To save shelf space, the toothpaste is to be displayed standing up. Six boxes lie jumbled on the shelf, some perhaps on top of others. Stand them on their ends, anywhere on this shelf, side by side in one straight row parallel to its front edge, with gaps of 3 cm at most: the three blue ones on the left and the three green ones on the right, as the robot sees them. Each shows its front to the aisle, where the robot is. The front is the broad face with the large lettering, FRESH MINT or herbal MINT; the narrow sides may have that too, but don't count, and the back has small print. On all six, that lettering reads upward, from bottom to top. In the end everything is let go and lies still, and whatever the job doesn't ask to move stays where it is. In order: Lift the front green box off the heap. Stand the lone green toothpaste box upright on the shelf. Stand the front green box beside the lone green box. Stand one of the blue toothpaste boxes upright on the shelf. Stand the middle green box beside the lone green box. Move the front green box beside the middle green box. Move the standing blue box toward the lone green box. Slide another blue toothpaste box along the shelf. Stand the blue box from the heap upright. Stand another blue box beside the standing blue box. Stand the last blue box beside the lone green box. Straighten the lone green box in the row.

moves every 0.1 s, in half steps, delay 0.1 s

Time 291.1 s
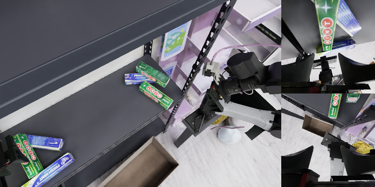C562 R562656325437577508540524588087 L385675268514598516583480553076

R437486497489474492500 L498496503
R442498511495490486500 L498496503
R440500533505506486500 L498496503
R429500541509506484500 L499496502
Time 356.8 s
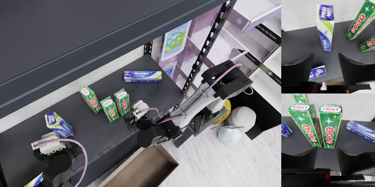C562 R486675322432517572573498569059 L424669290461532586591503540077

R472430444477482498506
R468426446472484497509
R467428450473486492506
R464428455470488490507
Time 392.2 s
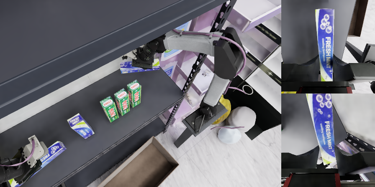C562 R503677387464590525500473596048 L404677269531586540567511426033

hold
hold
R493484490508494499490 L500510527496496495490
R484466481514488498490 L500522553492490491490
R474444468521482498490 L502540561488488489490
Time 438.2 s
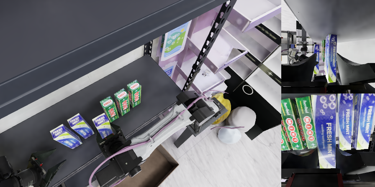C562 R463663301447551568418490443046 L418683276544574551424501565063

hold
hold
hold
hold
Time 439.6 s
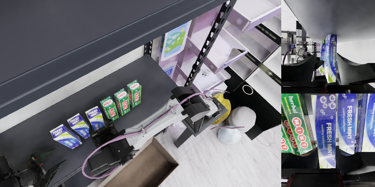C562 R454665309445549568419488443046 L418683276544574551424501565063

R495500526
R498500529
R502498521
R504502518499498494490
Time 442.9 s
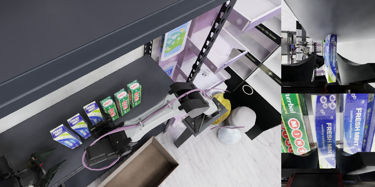C562 R452667314446550567419490442045 L418683276544574551424501565063

R500546500506500489490
R498550499507500488490
R498556499507500488490
R498556499507500488514
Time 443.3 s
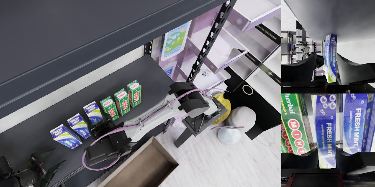C562 R452667314446550567419490442045 L418683276544574551424501565063

R500554500507500488513
R500552500507500488512
R498552499505500486500
R500554500505500486500
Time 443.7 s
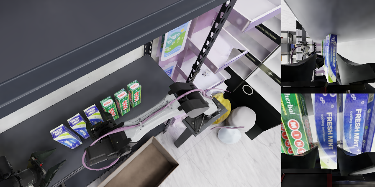C562 R452667315446550568419491442058 L418683276544574551424501565063

R498554499505500486500
R504544491504498488500
R510536483506496489500
R519522472504492491500
R526510462503490492500
R536488442500484497500
R544470425497480500500
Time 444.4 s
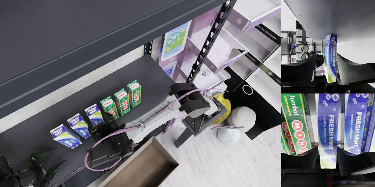C562 R455667312445550567421492440058 L418683276544574551424501565063

R553458417498484499500
R557454415500490497500
R534476438
R507488460491502508500
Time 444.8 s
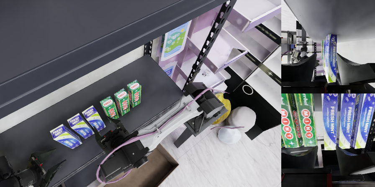C562 R464658300441550563426496433058 L418683276544574551424501565063

R499502482492504507500
R498508486495502504500
R497512488
R497512488
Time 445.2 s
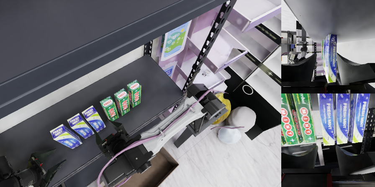C562 R464657299440550562425493434058 L418683276544574551424501565063

R497512488
R497512488
R497512488
R498512486
R496512485
R497512488
R497512488
R505510494487506500500
R513506500479510502500
R521502506464516505500
R526496509452520507500
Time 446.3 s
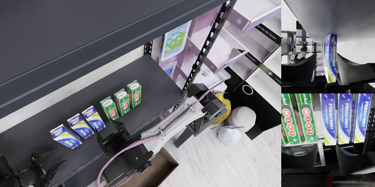C562 R466657301442552562423490437058 L418683276544574551424501565063

R528492513444526508509
R529496512441528508509
R528502509440530507511
R528508506440530503506
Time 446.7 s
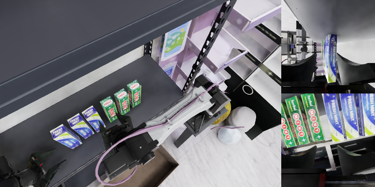C562 R472652305447564556417474451069 L418683276544574551424501565063

R526508505440530503506
R525508504440530503500
R519508504440532503500
R516508505442532501500
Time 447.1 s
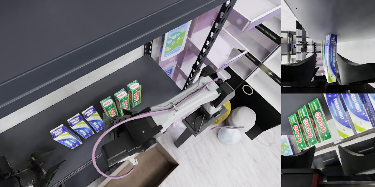C562 R476650310453575547412463472074 L418683276544574551424501565063

R511510506443532500500
R509512504443532500500
R508512503443532500500
R508512503441530498500
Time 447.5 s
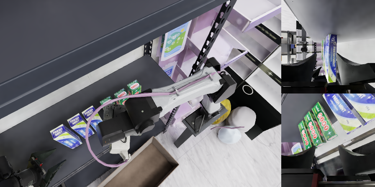C562 R477649316459584536410457497074 L418683276544574551424501565063

R506510502441530498500
R504508501441530498500
R501506498441530498500
R500506497442530497500
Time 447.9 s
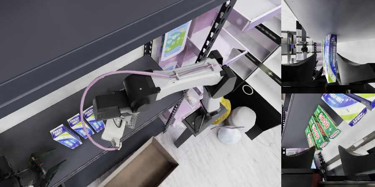C562 R478648322462590522412457522074 L418683276544574551424501565063

R498504496441530498500
R498506493441528498500
R498506493441528498500
R499500492441528498500
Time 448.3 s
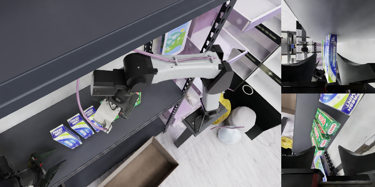C562 R478648327463593508419464546074 L418683276544574551424501565063

R497496490441528498500
R494494488440528500500
R491496486440528500500
R492498481441526498500
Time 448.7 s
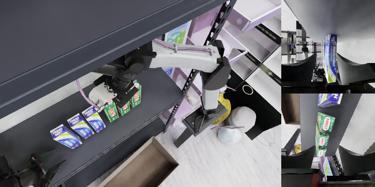C562 R478646332461592494429475566074 L418683276544574551424501565063

R491498476451518498500
R487506468458514499500
R482512464461512498500
R478516466464512498500
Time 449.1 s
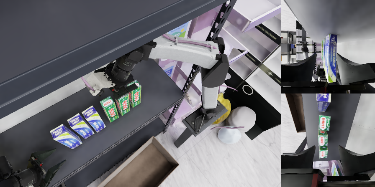C562 R477645332458589483437484576074 L418683276544574551424501565063

R481524468464512495500
R484526471468510493500
R492530471473506490500
R496528472478502489500
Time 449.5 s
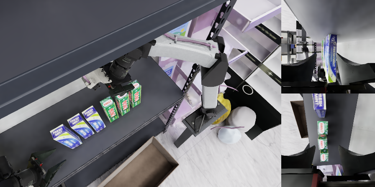C562 R475644332454586478442489581074 L418683276544574551424501565063

R495530474483500490500
R494530475483498490500
R495530476484498491500
R495528476484498491500
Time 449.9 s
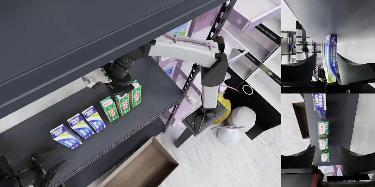C562 R475644332454586478442490581074 L418683276544574551424501565063

R495528476484498491500
R495526476484498491500
R497526478484498491500
R497526478484498491500
R497526478484498491500
R497526478486498489500
R497526478486498489500
R496526479484498491500
R496526479484498491500
R496526479486498489500
R495526476486498489500
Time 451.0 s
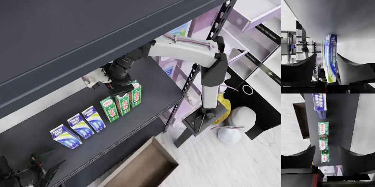C562 R475644331454586477442491581074 L418683276544574551424501565063

R495526476487498490500
R494526478486498492500
R494526478487498490500
R495526476487498490500
R495526476487498490500
R495526476486498489500
R497526478486498489500
R495526476487498490500
R494526478487498490500
R495526476487498490500
R495526476487498490500
R495526476486498489500
R495526476487498490500
R495526476487498490500
R495526476487498490500
R495526476487498490500
R495526476487498490500
R496526479487498490500
R496526485489500492500
R497520490493500492500
R499514492496500495500
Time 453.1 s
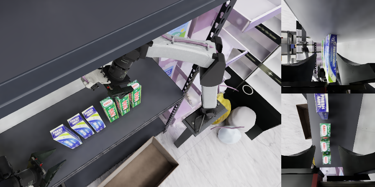C562 R474646330456586473442496581074 L418683276544574551424501565063

R498514493
R498514496
R498514496
R498514496
R498514496
R498514496
R498514496
R497512498
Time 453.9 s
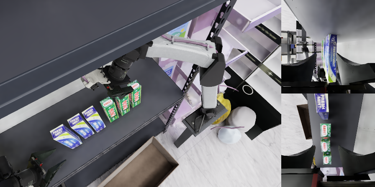C562 R474646330456586473443496582074 L418683276544574551424501565063

R498510499
R498504499
R501500498
hold
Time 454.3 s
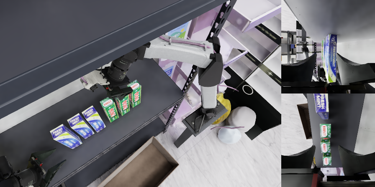C562 R474647329457586473442497582074 L418683276544574551424501565063

R492520491
R480540483498498499500
R477554478
R478558473
R481554476
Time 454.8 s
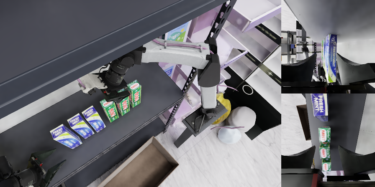C562 R470654327457586472442498581074 L418683276544574551424501565063

R483546480
R486536485
R488532489
R490526490
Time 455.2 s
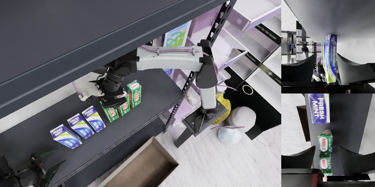C562 R468661325458586471442499581074 L418683276544574551424501565063

R492524491
R495518494501500498460
R498512496503500500460
R497508498503500500460
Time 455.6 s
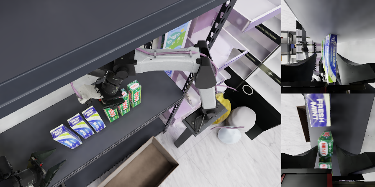C562 R467663324458586471442499581038 L418683276544574551424501565063

R497506498503500500462
R497506498503500500463
R497506498503500500463
R497496498
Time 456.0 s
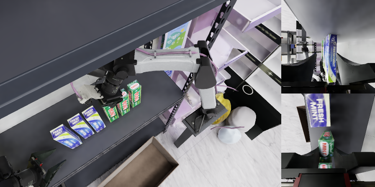C562 R467663324458586471442499581038 L418683276544574551424501565063

R498486499
R497470498503500502490
R498454496502500504490
R495438494502500514490
R489426492502500524490
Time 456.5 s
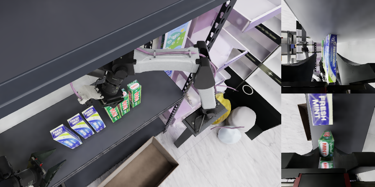C562 R468662323461587471442501582038 L418683276544574551424501565063

R489440492502500524490
R492448494503500522490
R500458497501500518490
R504466498502500514490
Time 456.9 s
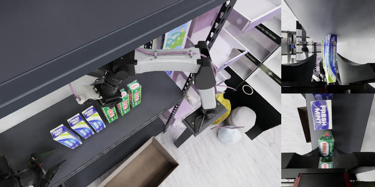C562 R466661322457585471442499581038 L418683276544574551424501565063

R501468498502500511490
R501466498502500511490
R498464499502500511490
R500464500502500511490
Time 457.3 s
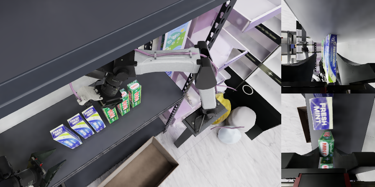C562 R466663322457585471442499582038 L418683276544574551424501565063

R500464500502500511490
R500464500502500511490
R500464500502500511490
R500464500502500511490
R500464500502500511490
R501464498502500511490
R501468498503500510490
R501480498502500507490
R500492500
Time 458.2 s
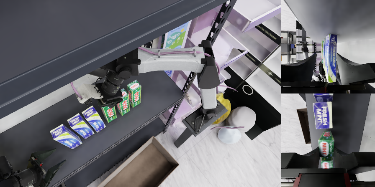C562 R466659322454584471442496582038 L418683276544574551424501565063

R500496500
R500494500
R500492500
R500492500
R500492500
R500492500
R500494500
R500492500
R500494500
R500494500
R498506499500500497490
R497518500499500494490
R496524499500500493490
R496532499500500490490
R494538501500500490490
R493542500500500490490
R494542501500500487531
R494542501500500490531
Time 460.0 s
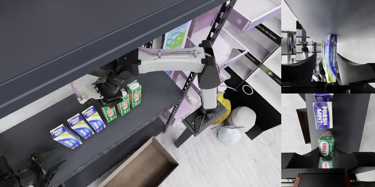C562 R466660322454584472443496582040 L418683276544574551424501565063

R494538501500500490527
R496538499500500490500
R497538500500500490500
R497538500500500490500
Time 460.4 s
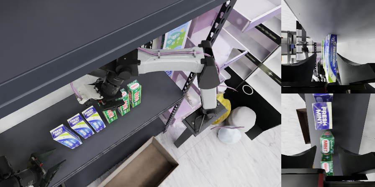C562 R466660322454584472443496582068 L418683276544574551424501565063

R497538500500500490500
R502524504499500492500
R505512506499500494500
R514492511500502500500
R521472516501504506500
R533440522500506513500
R539410532502508521500
R530430530501508516500
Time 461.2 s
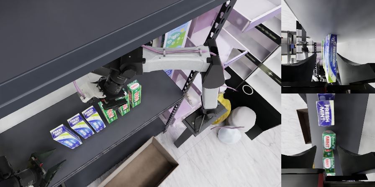C562 R470652323449581472444493582068 L418683276544574551424501565063

R518466523500506507500
R508504513
R506518512500502493500
R505518514500502493500
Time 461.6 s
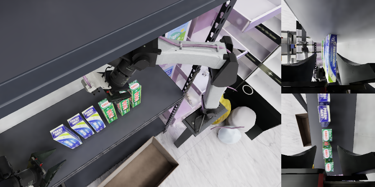C562 R471646325444578473445489583068 L418683276544574551424501565063

R505518514500502493500
R503518512499502494500
R503518512499502494500
R504518511499502494500
R503514512
R503512512
R502512511
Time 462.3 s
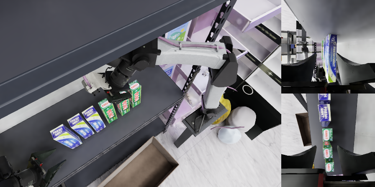C562 R472647325444579473445490583068 L418683276544574551424501565063

R502512511
R502512511
R502512511
R503512512
R502510511
R501508506
R500506503
R499506502
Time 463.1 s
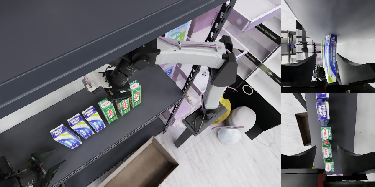C562 R472647326444579474446490584068 L418683276544574551424501565063

R499506502
R500506503
R500506503
R500506503
